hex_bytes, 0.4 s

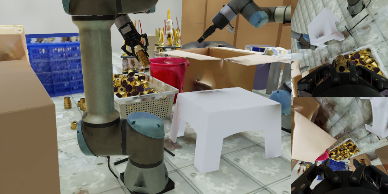R 286 125 1286, -66 73 19, -30 -2 -95, 87. L -15 185 1154, 48 88 -1, -88 48 -3, 46. Camera 541, 0 32 95, 100 0 0

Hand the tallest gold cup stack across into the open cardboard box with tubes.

639A8AA2A6E27676B70185964249019E285D8E2EEA
